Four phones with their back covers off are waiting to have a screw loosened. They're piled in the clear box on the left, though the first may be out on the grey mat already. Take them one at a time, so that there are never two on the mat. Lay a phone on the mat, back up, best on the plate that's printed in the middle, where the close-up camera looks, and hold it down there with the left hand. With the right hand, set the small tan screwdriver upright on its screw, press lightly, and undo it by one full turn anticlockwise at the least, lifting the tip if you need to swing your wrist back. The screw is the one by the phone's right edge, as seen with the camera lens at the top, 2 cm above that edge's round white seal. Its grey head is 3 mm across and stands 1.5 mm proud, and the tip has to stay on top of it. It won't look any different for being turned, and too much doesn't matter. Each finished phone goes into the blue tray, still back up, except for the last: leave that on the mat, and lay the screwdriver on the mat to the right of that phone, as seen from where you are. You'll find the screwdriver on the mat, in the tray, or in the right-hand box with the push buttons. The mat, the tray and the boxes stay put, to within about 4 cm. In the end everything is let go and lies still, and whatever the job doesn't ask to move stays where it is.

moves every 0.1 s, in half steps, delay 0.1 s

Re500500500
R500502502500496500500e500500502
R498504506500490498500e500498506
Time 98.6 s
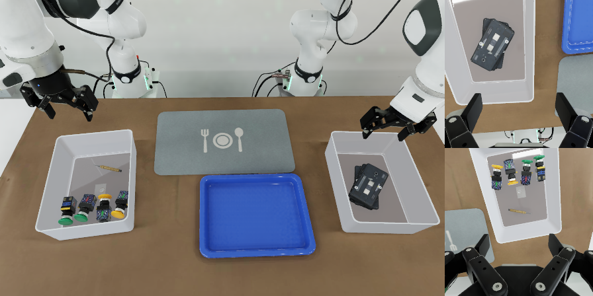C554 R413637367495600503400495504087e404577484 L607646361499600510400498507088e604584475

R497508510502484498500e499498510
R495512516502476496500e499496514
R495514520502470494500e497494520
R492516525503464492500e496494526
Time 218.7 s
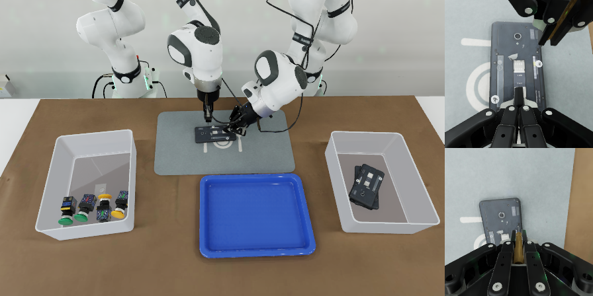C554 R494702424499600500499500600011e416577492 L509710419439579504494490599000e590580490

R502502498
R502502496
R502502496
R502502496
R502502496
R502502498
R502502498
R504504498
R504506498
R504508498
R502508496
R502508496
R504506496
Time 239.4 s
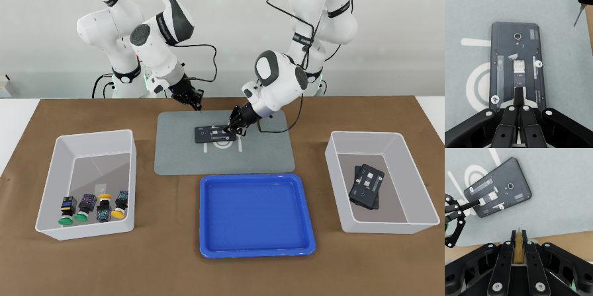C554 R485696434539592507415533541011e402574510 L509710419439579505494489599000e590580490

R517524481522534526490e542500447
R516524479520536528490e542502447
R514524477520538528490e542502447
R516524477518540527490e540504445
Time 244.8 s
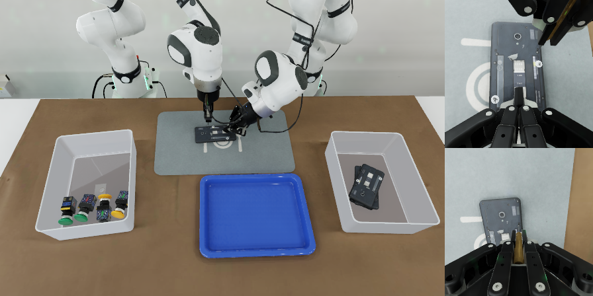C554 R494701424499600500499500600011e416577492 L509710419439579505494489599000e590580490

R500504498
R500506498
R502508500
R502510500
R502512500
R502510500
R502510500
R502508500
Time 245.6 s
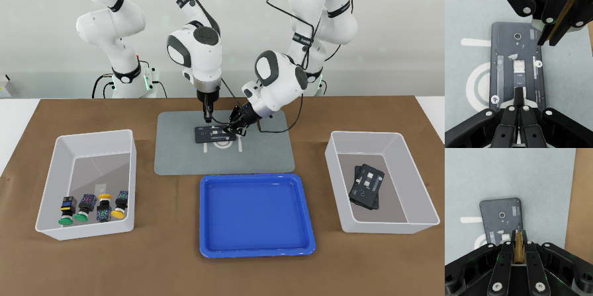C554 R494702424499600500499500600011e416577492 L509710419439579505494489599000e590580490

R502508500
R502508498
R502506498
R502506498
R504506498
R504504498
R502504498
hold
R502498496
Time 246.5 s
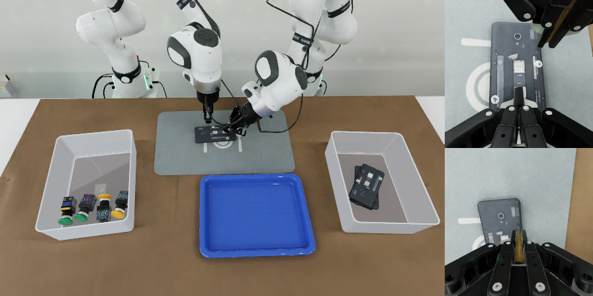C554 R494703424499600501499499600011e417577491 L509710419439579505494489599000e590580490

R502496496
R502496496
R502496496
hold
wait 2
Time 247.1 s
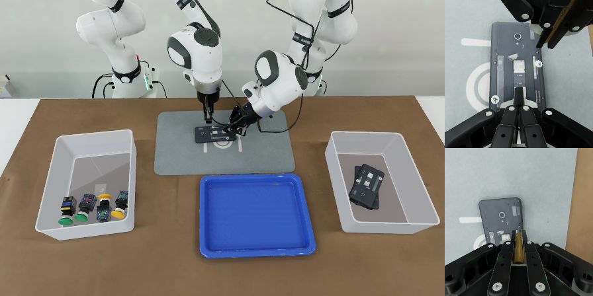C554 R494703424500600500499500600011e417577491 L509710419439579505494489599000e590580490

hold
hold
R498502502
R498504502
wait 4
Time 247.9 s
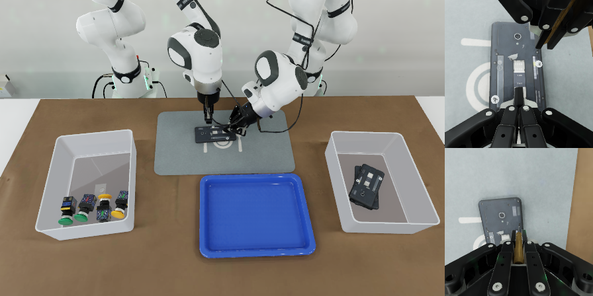C554 R494703424499600501499499600011e417577491 L509710419439579505494489599000e590580490

hold
hold
hold
hold
hold
hold
hold
hold
hold
hold
R500500500
hold
hold
hold
hold
hold
hold
hold
hold
hold
hold
hold
hold
hold
R500502500
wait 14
R500502500 L502504502
R500504502 L502508502
R498504502 L502508502
R498504502 L502508502
R498506504 L502508502
R496506504 L502508502
R496506504 L502508502
R494506506 L502508502
R496506506 L502508502
R496506506 L502508502
R496506506 L502508502
R496506506 L502508502
R494506506 L502508502
R494506506 L502508502
R496506506 L502508502
R494506506 L502508502
R496506506 L502508502
R496506506 L502508502
R494506506 L502508502
R494506506 L502508502
R496506506 L502508502
R493506508502454500490 L502508502
R491506511502408500490 L502508502
R489506511502370500490 L502508502
R489506511502358498490 L502508502
R489506509502392500490 L502508502
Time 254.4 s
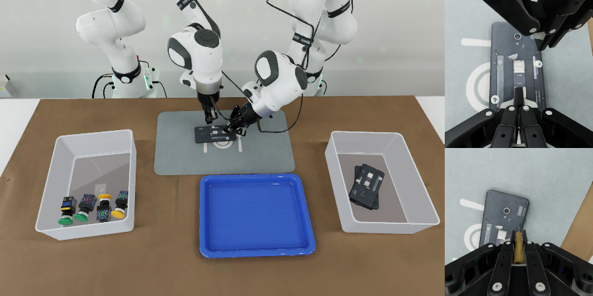C554 R494703424499600501450499586011e417577491 L509710419439579505494489599000e590580490

R487506509502388500490 L502508502
R487506509502376498490 L502508502
R487506507502356498490 L502508502
R485506507502352498490 L502508502
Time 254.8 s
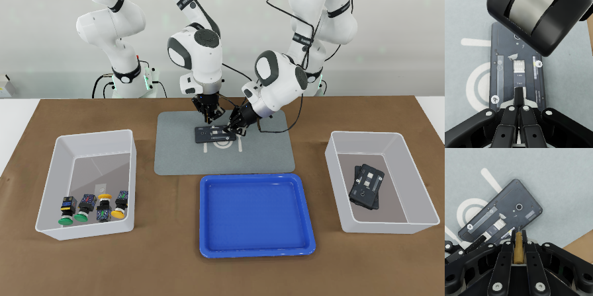C554 R494703424500600501409499542011e417577491 L509710419439579505494489599000e590580490

R487506507502388498490 L502508502
R488506505502386498490 L502508502
R488506505502376498490 L502508502
R488506503502358498490 L502508502
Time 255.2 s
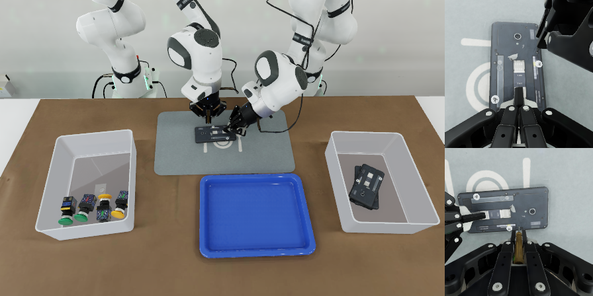C554 R494703425500600501402500481011e417577491 L509710419439579505494489599000e590580490

R488506503502354498490 L502508502
R488506503502390498490 L502508502
R490506501502388498490 L502508502
R490506501502378498490 L502508502
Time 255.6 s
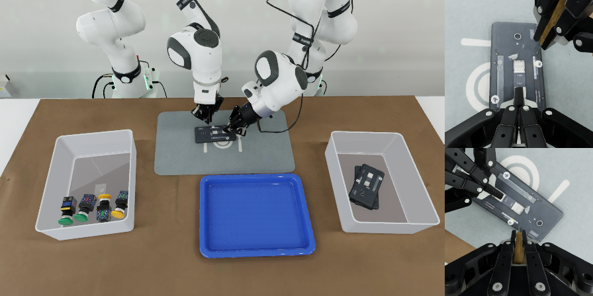C554 R493703424499600501433501426011e417577491 L509710419439579505494489599000e590580490

R490506501502358498490 L502508502
R492506499502350498490 L502508502
R492506499502352498490 L502508502
R494506502502390498490 L502508502
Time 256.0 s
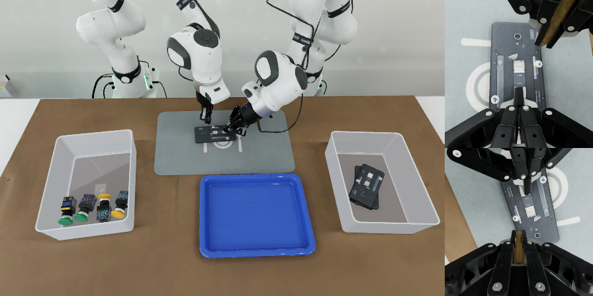C554 R493703424499600501500501400011e417577491 L509710419439579505494489599000e590580490

R494506502502388498490 L502508502
R494506502502422500490 L502508502
R494506502502448500490 L502508502
R494506502502476500490 L502508502
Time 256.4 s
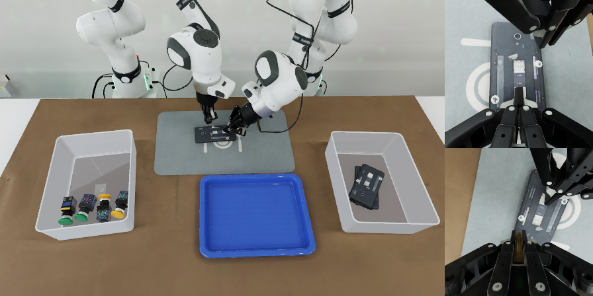C554 R493703424499600501539502408011e417577491 L509710419439579505494489599000e590580490

R494506504502488500490 L502508502
R494506504502492500490 L502508502
R494506504502494500490 L502508502
R494506504 L502508502
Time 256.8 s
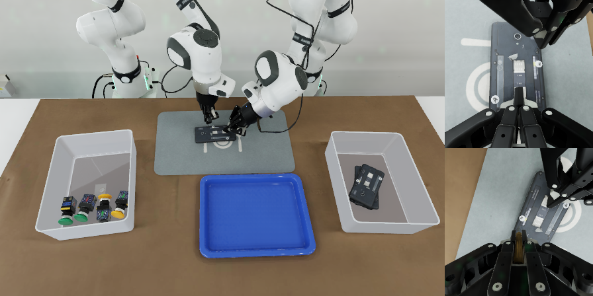C554 R493703424499600501546502411011e417577491 L509710419439579505494489599000e590580490

R494506504 L502508502
R494506504 L502508502
R494506504 L502508502
R494506504 L502508502
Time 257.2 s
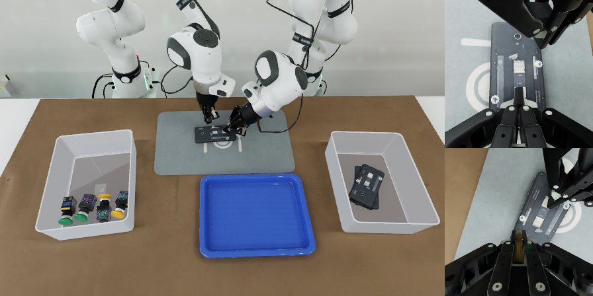C554 R493703424499600501547502412011e417577491 L509710419439579505494489599000e590580490

R494506504 L502508502
R494506504 L502508502
R498504502 L502504502
R500500500 L502502502
R500498500
R500494500
R500492500
R500490500
R500490500
R500490500
R500490500
R500490500
R500490500
R500490500
R500490500
R500490500
R500490500
R500490500
R500490500
R500490500
R500490500
R500488500
R500488500
R500488500
R500488500
R500488500
R500488500
R500488500
R500488500
R500488500
R500488500
R500488500
R500488500
R500488500
R500488500
R500488500
R500486500
R500486500
R500486500
R500486500
R500486500
R500486500
R500486500
R500486500
R500486500
R500486500
R500486500
R500486500
R500486500
R500486500
R500486500
R500484500
R500484500
R500484500
R500484500
R500484500
R500484500
R500484500
R500484500
R500484500
R500484500
R500484500
R500484500
R500484500
R500484500
R500484500
R500482500
R500482500
R500482500
R500482500
R500482500
R500482500
R500482500
R500482500
R500482500
R500482500
R500482500
R500482500
R500482500
R500482500
R500482500
R500486500502546502490
R500492500500592502490
R500492502500632502490
R500492502500644502490
R500492500500610502490
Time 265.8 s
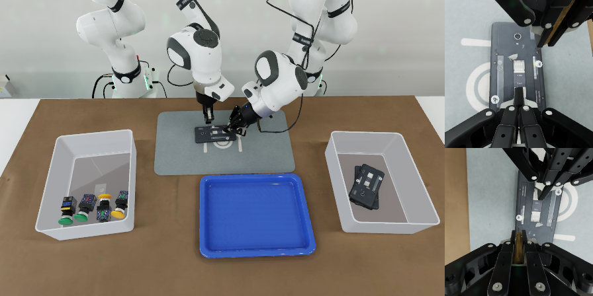C554 R493703424499600502498502400011e417577491 L509710419439579505494489599000e590580490

R500492500500614502490
R502490500500626502490
R502490500500646502490
R502490500500648502490
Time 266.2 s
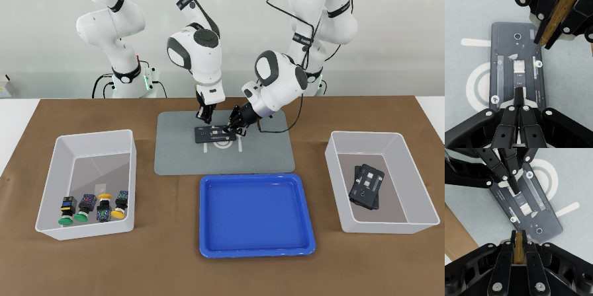C554 R493703424499600501441501419011e417577491 L509710419439579505494489599000e590580490

R502490500500612502490
R502492500500614502490
R502492500500626502490
R502492500500644502490
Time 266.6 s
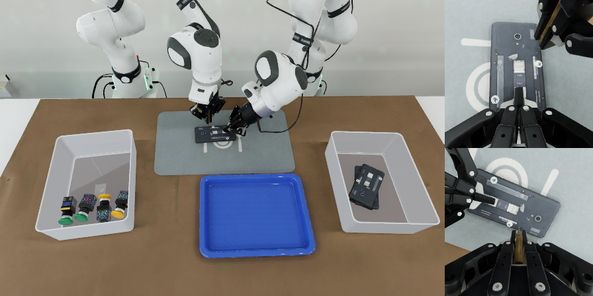C554 R493703425500600501405500469011e417577491 L509710419439579505494489599000e590580490

R502492500500648502490
R502492500500612502490
R502492498500614502490
R502492498500626502490
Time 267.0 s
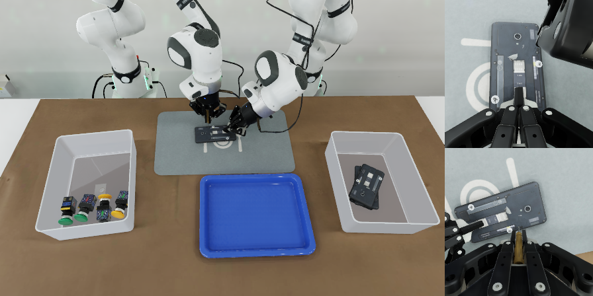C554 R494703425499600501405499532011e417577491 L509710419439579505494489599000e590580490

R502492498500644502490
R502492498500648502490
R502492498500610502490
R504490496500614502490
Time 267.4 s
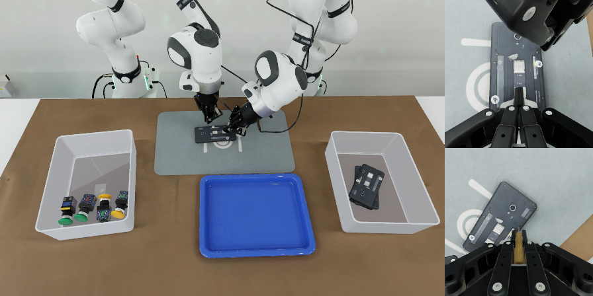C554 R494704425499600501441499581011e417577491 L509710419439579505494489599000e590580490

R504488494500626502490
R506488494500600502490
R507488492500562500490
R507488492500530500490
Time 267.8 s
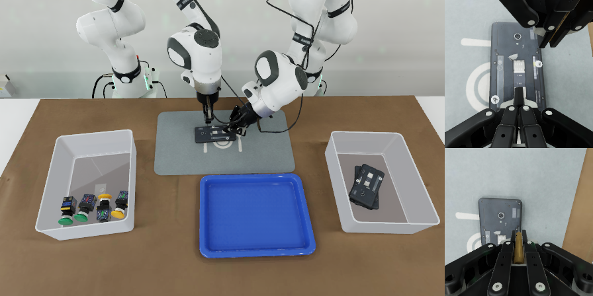C554 R493704425498600501489499599011e417577491 L509710419439579505494489599000e590580490

R507488492500516500490
R507488492500510500490
R507488492500508500490
R507488492
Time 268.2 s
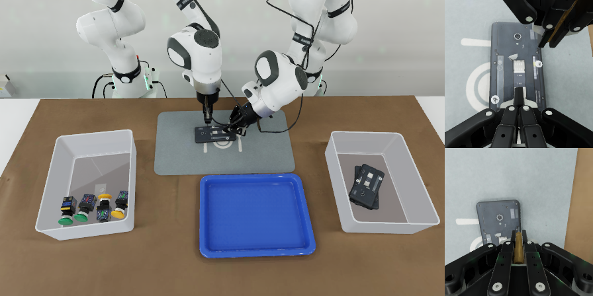C554 R493704425498600501497499600011e417577491 L509710419439579505494489599000e590580490

R507488492
R508488495
R510490497
R510492499
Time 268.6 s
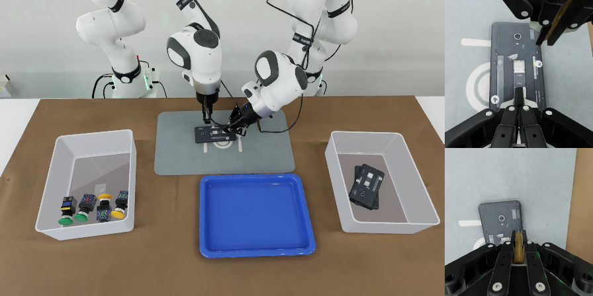C554 R493703424498600501499499600011e417577491 L509710419439579505494489599000e590580490

R506496500
hold
hold
hold
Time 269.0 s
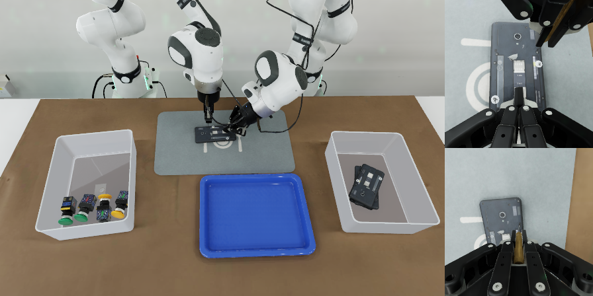C554 R494703424498600502499498600011e417577491 L509710419439579505494489599000e590580490

R500502502
R500504500
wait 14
R500504502
R500504502
R498504502
hold
hold
hold
hold
hold
hold
hold
hold
hold
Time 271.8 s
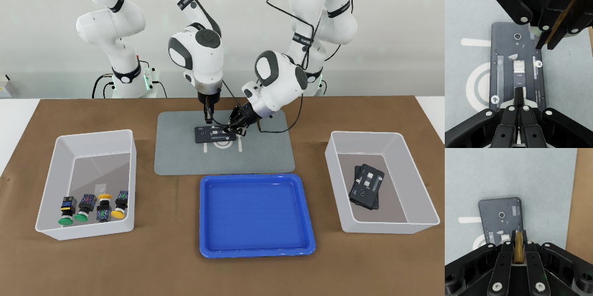C554 R494703424499600501498499600011e417577490 L509710419439579505494489599000e590580490

hold
hold
hold
hold
R500500500
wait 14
R500502500
hold
hold
hold
hold
hold
hold
hold
hold
hold
hold
hold
hold
hold
L502504502
R498502500 L502508502
R498504502 L502508502
R498504502 L502508502
R496504504 L502508502
R496504504 L502508502
R496506504 L502508502
R494506506 L502508502
R494506506 L502508502
R494506506 L502508502
R494506506 L502508502
R494506506 L502508502
R494506506 L502508502
R494506506 L502508502
R494506506 L502508502
R494506506 L502508502
R494506506 L502508502
R494506506 L502508502
R494506506 L502508502
R494506506 L502508502
R494506506 L502508502
R493506508500454498490 L502508502
R491506509502408498490 L502508502
R491506509502370498490 L502508502
R489506507502358498490 L502508502
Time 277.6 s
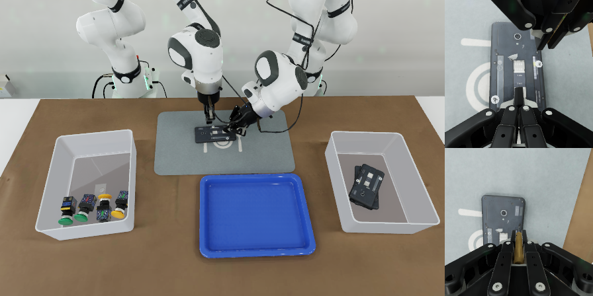C554 R494703424499600500467499594011e417577491 L509710419439579505494489599000e590580490

R489506507502390498490 L502508502
R489506507502388498490 L502508502
R490506505502376498490 L502508502
R488506505504358498490 L502508502
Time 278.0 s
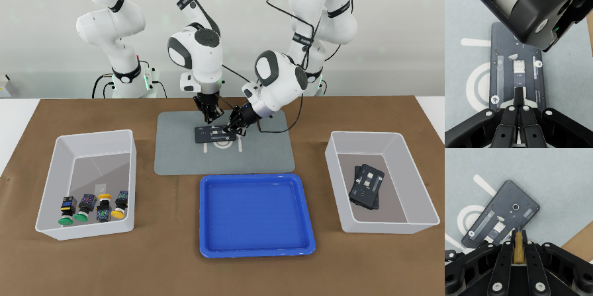C554 R494703424499600500418499557011e417577491 L509710419439579505494489599000e590580490

R488506505504354498490 L502508502
R488506503504390498490 L502508502
R488506503504388498490 L502508502
R488506501504378498490 L502508502
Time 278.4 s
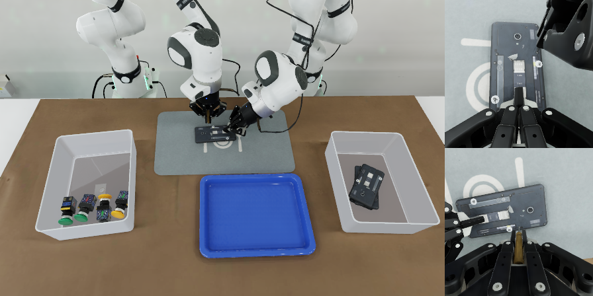C554 R494703425499600500400499497011e417577491 L509710419439579505494489599000e590580490

R490506501504358498490 L502508502
R490506499504354498490 L502508502
R490506499504392498490 L502508502
R492506499504390498490 L502508502
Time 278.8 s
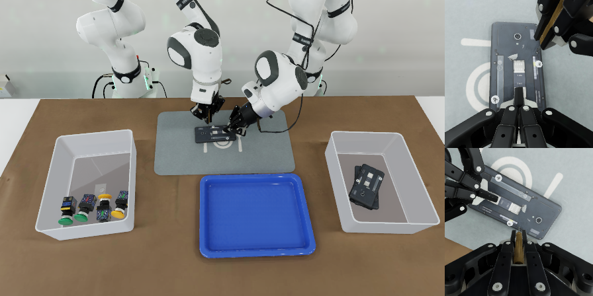C554 R493703425499600501420500440011e417577491 L509710419439579505494489599000e590580490

R492506499504378498490 L502508502
R492506499504358498490 L502508502
R494506498504350498490 L502508502
R494506500504350498490 L502508502
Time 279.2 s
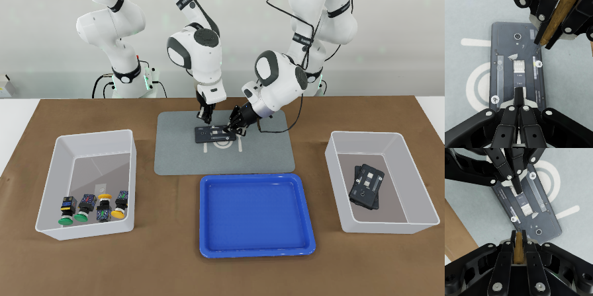C554 R493703424499600501480501402011e417577491 L509710419439579505494489599000e590580490

R494506500504388498490 L502508502
R496506500504388498490 L502508502
R496506500504424500490 L502508502
R496506500504450500490 L502508502
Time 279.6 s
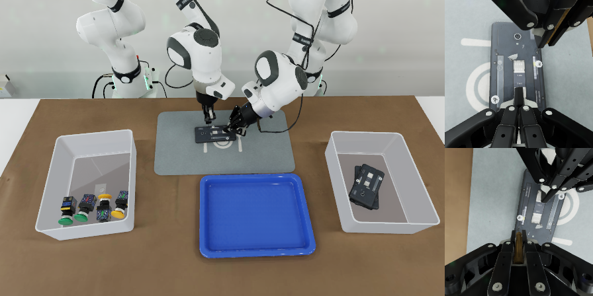C554 R493703424499600501532501405011e417577491 L509710419439579505494489599000e590580490

R496506502504476500490 L502508502
R496506502504488500490 L502508502
R496506502504492500490 L502508502
R496506502504494500490 L502508502
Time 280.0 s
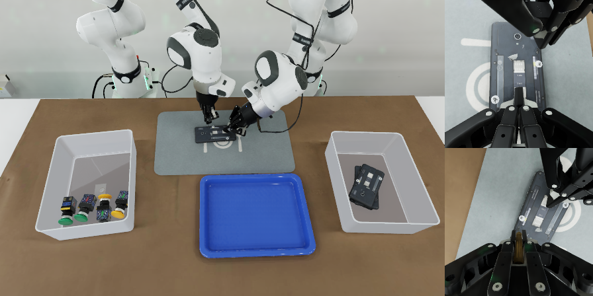C554 R493703424499600501545501411011e417577491 L509710419439579505494489599000e590580490

R496506502 L502508502
R496506502 L502508502
R496506502 L502508502
R496506502 L502508502
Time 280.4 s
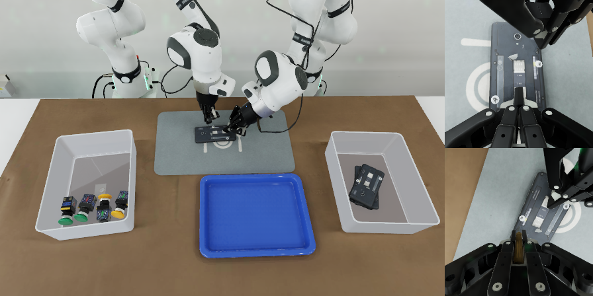C554 R493703424499600501547501412011e417577491 L509710419439579505494489599000e590580490

R496506502 L502508502
R496506502 L502508502
R496506502 L502508502
R498504500 L502504502
R500500500 L502502502
R500498500
R500494500
R500492500
R500490500
R500490500
R500490500
R500490500
R500490500
R502490500
R506490502
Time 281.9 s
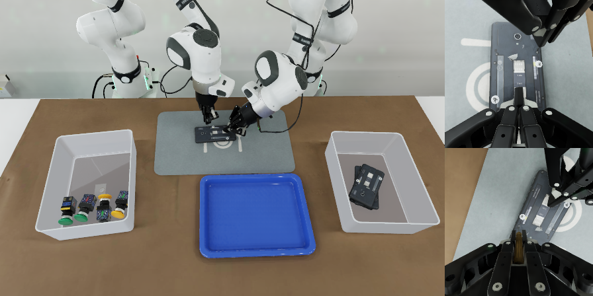C554 R492704423498600502547502412011e416577491 L509710419439579505494489599000e590580490

R512488503
R514490501
R512492503
R508496503
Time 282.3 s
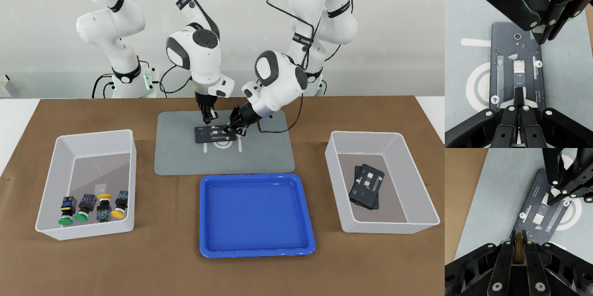C554 R493702423499600502546503411011e416577491 L509710419439579505494489599000e590580490

R506498504
R502500504
hold
hold
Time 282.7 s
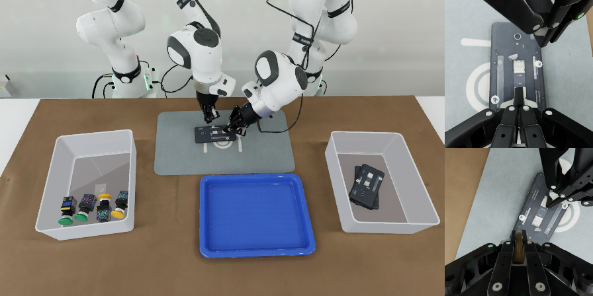C554 R493702424499600503547503412011e416577491 L509710419439579505494489599000e590580490

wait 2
R498476500 L502492502
R498450500 L502482502
R484426501504522498490 L502472502500500500540
R466408501508542495490 L502460502500500500540
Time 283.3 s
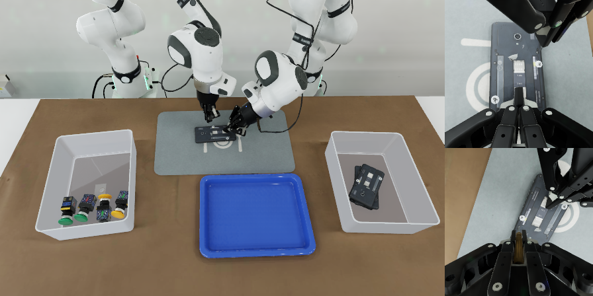C554 R494699424499600505545505411011e416577492 L509710419438579505494489599002e590580490

R442422502511566493490 L496456502499500492540
R426444501513582491490 L492452497497498484540
R417468504515590491490 L480456497494496475540
R413486510517594491490 L468460494488496467540
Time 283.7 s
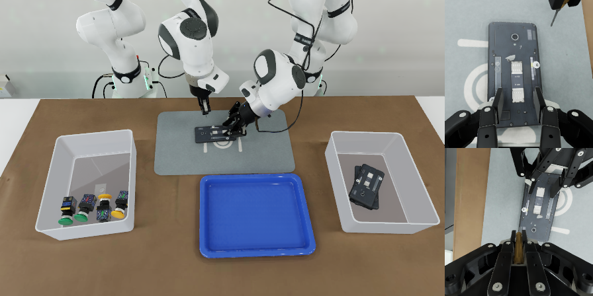C554 R489690424507599513513512402011e412575498 L508709419444583507495488599054e589580490

R413494514519594491490 L458466495487496463533
R413494516519594491490 L454470493485494463520
R413492516519596491490 L453476488485494463508
R413490516519596491490 L453484484485494463500
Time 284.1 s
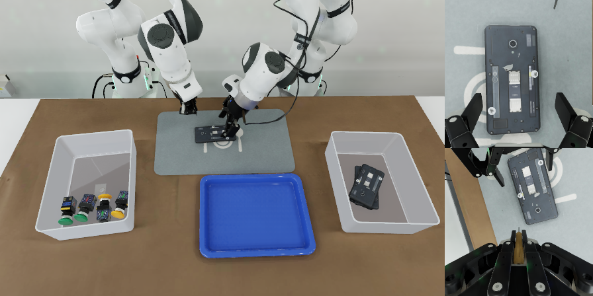C554 R479690424520596519469525408011e407575503 L503708420463593504493493600087e587580490

R413488516519596491490 L461496483488494475500
R415488516519596491490 L469506484491494485500
R415488516519596491490 L485502485494496494500
R417490516519598491490 L495492482494496498500
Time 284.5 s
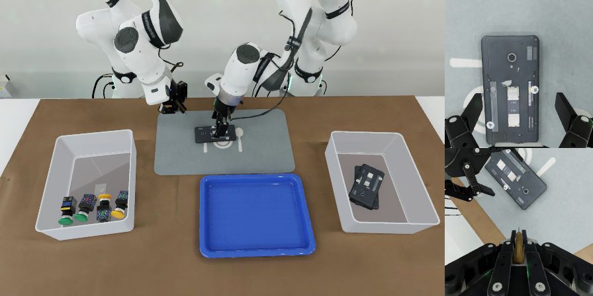C554 R469689425534592519433538436011e403575511 L499711420475597501492497600087e584582488

R417492516517596493490 L495480482494496500500
R419494514517596493490 L495472484492496501500
R429494513512580495490 L493470485492498501500
R441494512508564495490 L495470488492498501500
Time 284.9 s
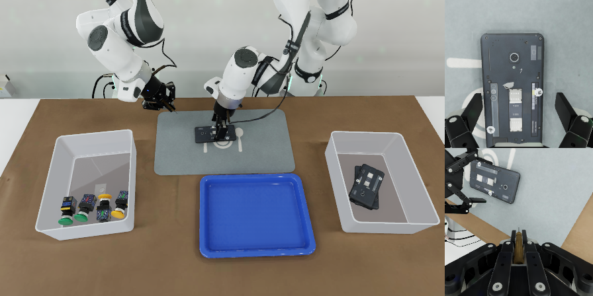C554 R460688426544589512415546475011e400576519 L499712419475597501491497600087e583582486

R457494511502542498490 L497472492494498502500
R471496508498526500490 L500478496
R479498506496516502490 L504484500
R484498505496512502490 L506490502
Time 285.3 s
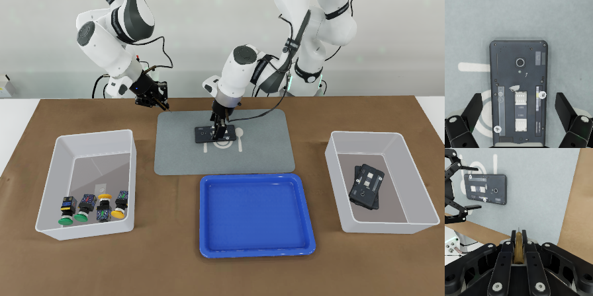C554 R457688427547588509413547488011e399577525 L497709417474597498490499600087e583582487

R484500503496510500490 L508498505
R484500503496510500490 L508504507
R486498505496508500490 L507506509
R490496505 L506504506
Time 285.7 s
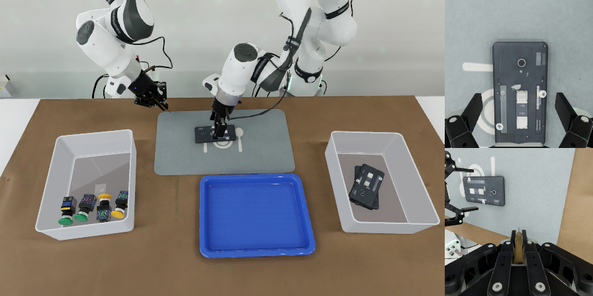C554 R456688427547588507412547490011e399577526 L497708417474597498490500600087e584582488

R496496504 L504502504
hold
hold
hold
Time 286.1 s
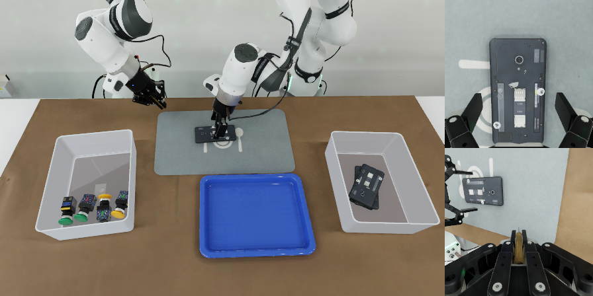C554 R454687428547588504412547491011e398578529 L498709418474597498490499600087e584582488

R504502496
R504502498
R504502498
R504502498
R504502498
R502502496
R502502496
R502502496
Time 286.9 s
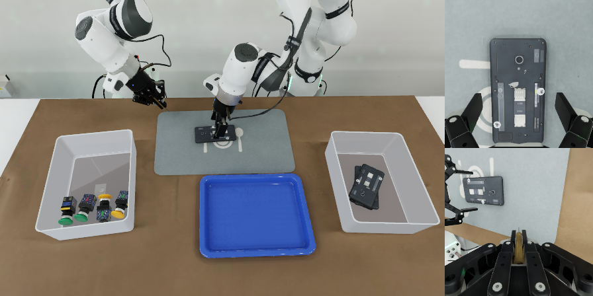C554 R455687428547588504412547491011e398578529 L498708418474597498490499600087e584582488

R502504496 Le500500500
R502502496 Le500500500
R502502496 Le500500500
R500500496 Le500500500
R500498496
hold
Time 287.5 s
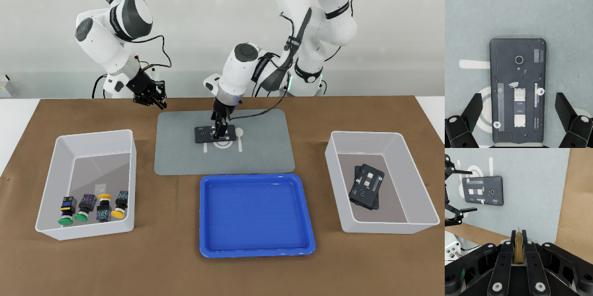C554 R455688428547588505412547492011e398578529 L498708418474597498490499600087e584582488

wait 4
L500506500
L500512500
L500518498
L498522498
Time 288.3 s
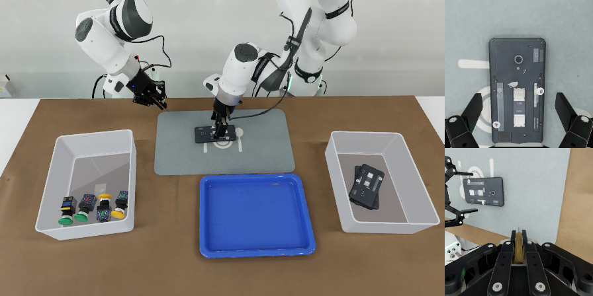C554 R455687427547588505412547492011e398578528 L498709418475597498490499600087e584582488

L496528496
L494530496
L494532496
L494532496
